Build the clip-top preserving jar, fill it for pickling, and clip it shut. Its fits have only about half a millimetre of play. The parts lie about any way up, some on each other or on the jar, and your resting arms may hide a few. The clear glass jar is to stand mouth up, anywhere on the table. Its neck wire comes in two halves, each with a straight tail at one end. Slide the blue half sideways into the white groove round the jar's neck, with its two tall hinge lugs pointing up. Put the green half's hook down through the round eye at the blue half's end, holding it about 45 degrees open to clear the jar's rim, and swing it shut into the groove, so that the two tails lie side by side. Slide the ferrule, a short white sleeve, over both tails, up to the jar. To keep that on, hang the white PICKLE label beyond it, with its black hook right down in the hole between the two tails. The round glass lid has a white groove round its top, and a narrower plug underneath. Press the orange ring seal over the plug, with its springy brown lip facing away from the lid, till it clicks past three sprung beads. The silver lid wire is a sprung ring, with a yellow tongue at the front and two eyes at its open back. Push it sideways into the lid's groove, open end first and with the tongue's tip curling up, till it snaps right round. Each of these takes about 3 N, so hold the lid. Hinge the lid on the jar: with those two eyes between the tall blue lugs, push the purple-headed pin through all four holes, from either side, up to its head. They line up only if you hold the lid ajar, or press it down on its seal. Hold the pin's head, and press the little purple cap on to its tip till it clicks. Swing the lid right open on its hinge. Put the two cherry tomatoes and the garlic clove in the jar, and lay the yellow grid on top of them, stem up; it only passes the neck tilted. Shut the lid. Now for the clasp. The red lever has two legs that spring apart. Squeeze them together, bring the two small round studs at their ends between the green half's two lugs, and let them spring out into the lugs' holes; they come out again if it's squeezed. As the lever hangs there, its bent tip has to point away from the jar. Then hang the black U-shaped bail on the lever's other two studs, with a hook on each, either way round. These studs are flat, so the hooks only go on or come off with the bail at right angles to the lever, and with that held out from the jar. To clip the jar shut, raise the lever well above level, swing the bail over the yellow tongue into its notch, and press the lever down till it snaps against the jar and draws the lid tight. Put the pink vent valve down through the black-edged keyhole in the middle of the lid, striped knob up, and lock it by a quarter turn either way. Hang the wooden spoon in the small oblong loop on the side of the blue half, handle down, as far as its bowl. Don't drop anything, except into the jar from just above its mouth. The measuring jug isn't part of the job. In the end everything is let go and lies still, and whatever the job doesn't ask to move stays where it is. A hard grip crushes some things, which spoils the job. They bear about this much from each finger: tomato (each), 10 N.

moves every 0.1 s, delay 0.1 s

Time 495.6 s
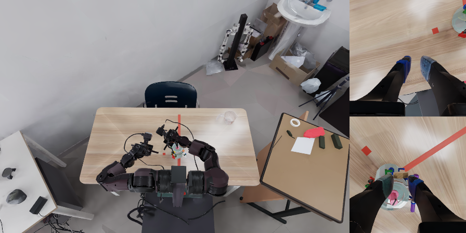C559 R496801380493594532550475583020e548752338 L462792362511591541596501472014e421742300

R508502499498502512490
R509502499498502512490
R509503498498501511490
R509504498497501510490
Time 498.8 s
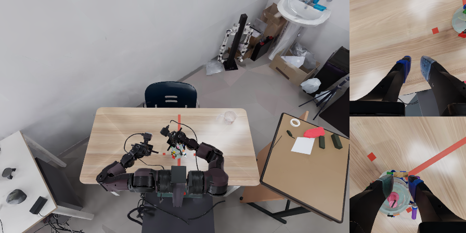C559 R497801380476591535551482584020e556755334 L462792362511591540596501472014e421742300

hold
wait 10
R499500500
R499501500
R498501500
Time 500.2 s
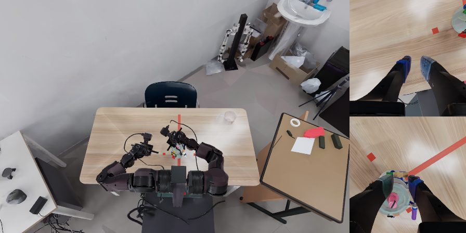C559 R497801380477591535552481584020e556755335 L462792362511591540596501472014e421742300

R498501501
R498501500
R498501500
R499501500
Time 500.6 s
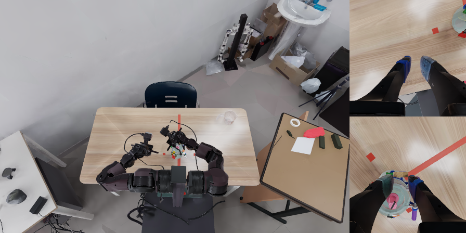C559 R497802380477591535552481583020e555755335 L462792362511591540596501472014e421742300

R499502500
R499502500
R499502500
R499502500
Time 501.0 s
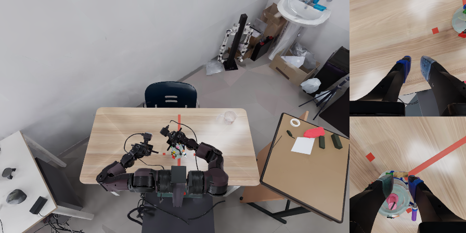C559 R497802380477591535552481583020e555755335 L462792362511591540596501472014e421742300

hold
hold
hold
hold
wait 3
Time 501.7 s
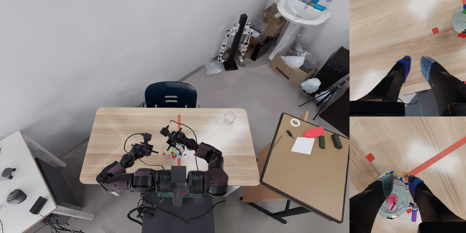C559 R497802381477591535552481583020e556755334 L462792362511591540596501472014e421742300

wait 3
R501500499500500502505
R503500500500500504500
R504500499499500506500
R505500499498501506500
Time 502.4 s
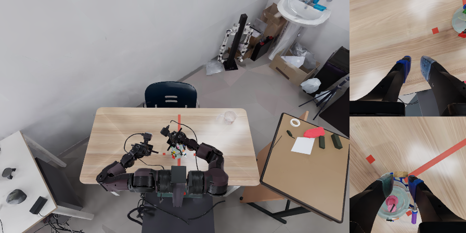C559 R497802381473589536552483584020e557756334 L462792362511591540596501472014e421742300

R506501499498501506500
R506501498498500506500
R506502498498501506500
R506502498498501506500
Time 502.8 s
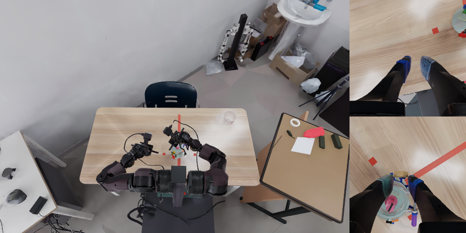C559 R498802381465587535554488583020e561757332 L462792362511591540596501472014e421742300

R506503498498500506500
R507504498498500506500
R507505498498501506500
R507505497498501506500
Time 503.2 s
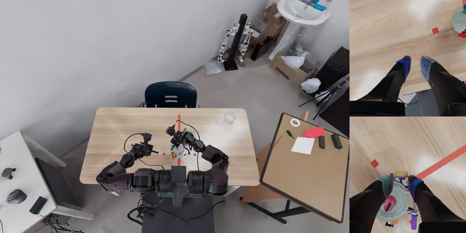C559 R499803381457583534555494584020e564757330 L462792362511591540596501472014e421742300

R505505498498500504500
R504505498
R502504498
R503503498
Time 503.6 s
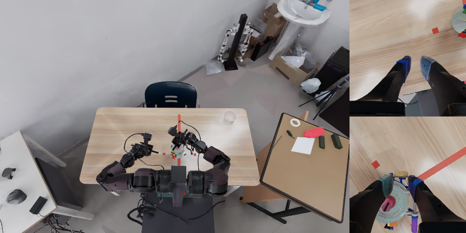C559 R500804381453582534555496584020e566758328 L462792362511591540596501472014e421742300

R502502498
R502502498
R502502498
R502502498
R502501498
R502501498
R501501498
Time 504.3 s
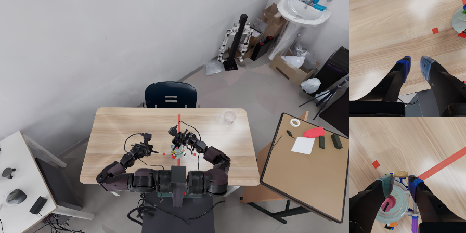C559 R500804381453582534555497584020e566758328 L462792362511591540596501472014e421742300

hold
hold
hold
hold
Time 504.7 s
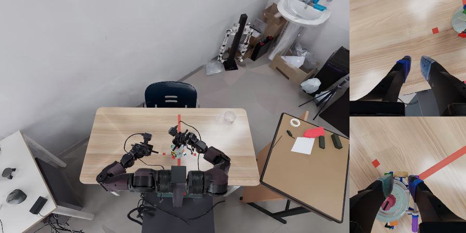C559 R501804381454582533555497583020e565758328 L462792362511591540596501472014e421742300

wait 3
R499502501499501498500
R499504501498501497500
R497505501498501496500
R497505501498501496500
R497504502498500496500
